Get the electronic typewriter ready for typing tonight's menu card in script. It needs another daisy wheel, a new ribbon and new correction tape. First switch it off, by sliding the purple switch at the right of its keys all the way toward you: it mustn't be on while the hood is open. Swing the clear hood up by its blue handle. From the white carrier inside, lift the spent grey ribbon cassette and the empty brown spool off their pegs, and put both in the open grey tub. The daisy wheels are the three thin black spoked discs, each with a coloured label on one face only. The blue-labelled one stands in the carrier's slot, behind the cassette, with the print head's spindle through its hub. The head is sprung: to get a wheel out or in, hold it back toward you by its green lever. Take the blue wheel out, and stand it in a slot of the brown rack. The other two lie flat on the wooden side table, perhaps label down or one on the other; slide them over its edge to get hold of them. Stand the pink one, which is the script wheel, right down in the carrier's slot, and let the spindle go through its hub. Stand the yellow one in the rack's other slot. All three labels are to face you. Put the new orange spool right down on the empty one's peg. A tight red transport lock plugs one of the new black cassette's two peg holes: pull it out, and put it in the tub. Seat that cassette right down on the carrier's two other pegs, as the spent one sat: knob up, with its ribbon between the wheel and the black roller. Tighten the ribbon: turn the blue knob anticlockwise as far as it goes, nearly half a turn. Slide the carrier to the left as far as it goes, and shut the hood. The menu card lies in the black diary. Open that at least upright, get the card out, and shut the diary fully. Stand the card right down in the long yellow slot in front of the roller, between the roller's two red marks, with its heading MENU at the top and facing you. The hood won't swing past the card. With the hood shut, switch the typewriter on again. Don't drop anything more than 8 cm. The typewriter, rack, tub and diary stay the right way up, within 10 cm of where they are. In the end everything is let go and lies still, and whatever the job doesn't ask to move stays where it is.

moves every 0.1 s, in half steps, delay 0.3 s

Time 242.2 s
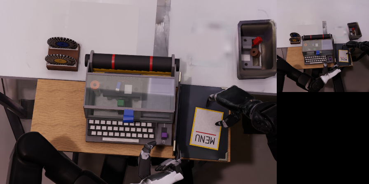C573 R555808325440573467467514593054e598765259 L514781296501503600597523498053e431754290

R491486509
R495486508506500502500
R497484510506500504500
R497486508
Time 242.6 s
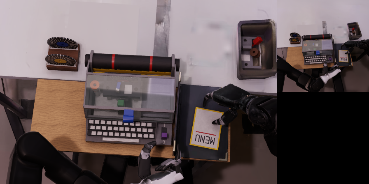C573 R553808326440571463466519592054e596765262 L514781296501503600597523498053e431754290

R496490506
R498494504
R498496502
hold
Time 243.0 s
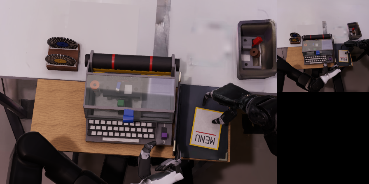C573 R553808327439571465466517593054e596764262 L514781296501503600597523498053e431754290

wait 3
R500516500
R502532500
R495528490
R486518477
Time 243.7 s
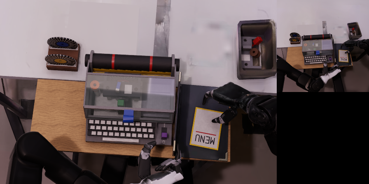C573 R553807327439571466465515593054e597764262 L514781296501503600597523498054e431754290

R480510471
R478508468
R488508477
R490510477
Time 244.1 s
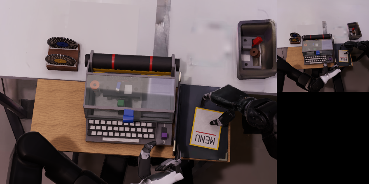C573 R551810325438571466466515593054e596766260 L514781296501503600597523498054e431754290

R490510477
R488510473
R495512480
R497512482
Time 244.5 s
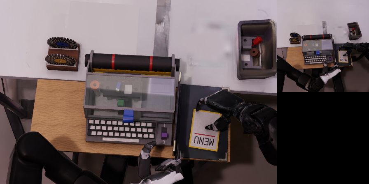C573 R548809322438571467466514593054e597768258 L514781296501503600597523498054e431754290

R495510482
R493510481
R493510481
R495510480
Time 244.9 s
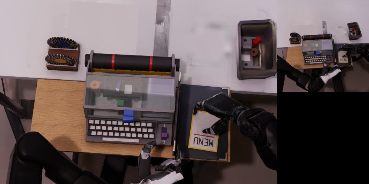C573 R546809319438571467466514593054e598769257 L514781296501503600597523498054e431754290

R497510484
R501510490
R503510492
R503510492
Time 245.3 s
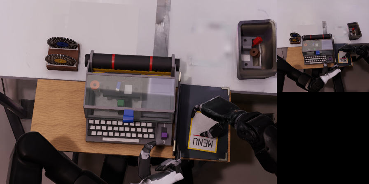C573 R544809317438571466466514593054e598769256 L514781296501503600597523498054e431754290

R503510492
R504510494
R502510494
R502508494
R502508494
R502506494
R500506494
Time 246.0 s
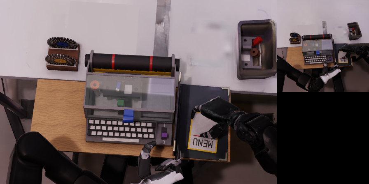C573 R544809317438571466466514593054e598769256 L514781296501503600597523498054e431754290

R500506496
R502506496
R502504496
R502504496
R502504496
R500504496
R500504496
R500504498
R500504496
R502504498
R502504498
R500486502498500498472
R500470506498500498472
R502472526498506498489
R504472554502514500500
R500472552506512502500
R498472548506510504500
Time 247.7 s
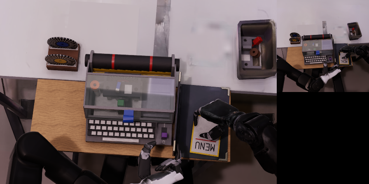C573 R545810315440570462466521592029e598768257 L514781296501503600597523498054e431754290

R499474546506510504500
R499474546506510504500
R497474542506508504500
R497474540506508502500
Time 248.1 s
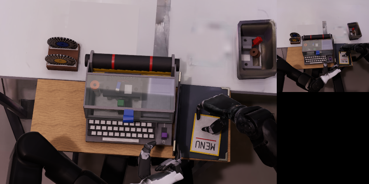C573 R547809320438570464473524593029e596767260 L514781296501503600597523498054e431754290

R497478538506506504500
R495482536508504503500
R497484534508506503500
R496486530508506501500
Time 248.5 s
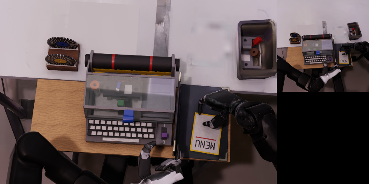C573 R548809323437570465477526594029e595766262 L514781296501503600597523498054e431754290

R496484526508504501500
R498484524508504501500
R498484524508504503500
R498484522508504503500
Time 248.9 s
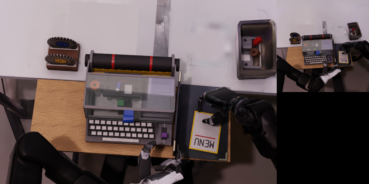C573 R547809325437570466478526594029e594766263 L514781296501503600597523498054e431754290

R498484522508504501500
R498484522508504501500
R498484522508504501500
R493482517506500504500
R495486512504500504500
R497490508
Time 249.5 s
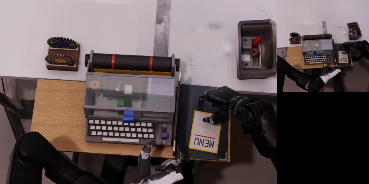C573 R548810326437570467480526594029e593766264 L514781296501503600597523498054e431754290

R498494502
R498496500
hold
hold
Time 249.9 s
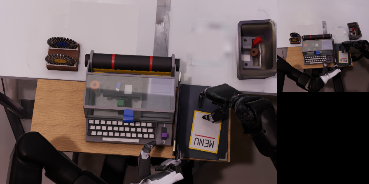C573 R548809327436570469480524595029e593766264 L514781296501503600597523498054e431754290

R502512500
R502524498
R500524494
R497520488
R499512484
R501508480
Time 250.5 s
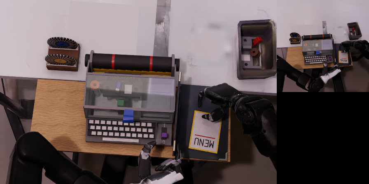C573 R547810328435570470480523595029e593767263 L514781296501503600597523498054e431754290

R494510470
R487510465
R483510463
R483512463
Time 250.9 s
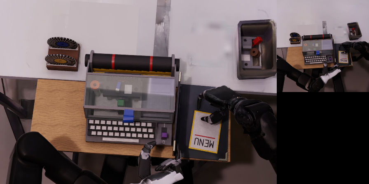C573 R546811325435570470480522596029e593768262 L514781296501503600597523498054e431754290

R485512463
R487514465
R489514467e495524480
R494516472e491524485
